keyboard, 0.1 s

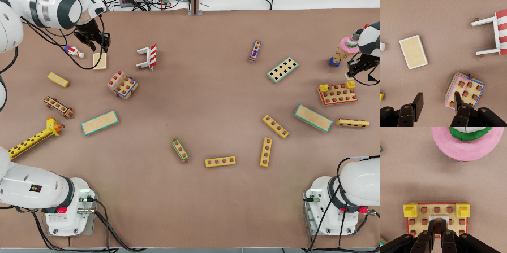R 695 909 585, -1 100 -1, 99 1 14, 13. L -395 836 668, 0 100 -1, 98 0 -18, 50. Camera 1038, -1 94 35, 100 1 0

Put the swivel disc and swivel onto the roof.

R> a2 f8 s7 x13 L> x1
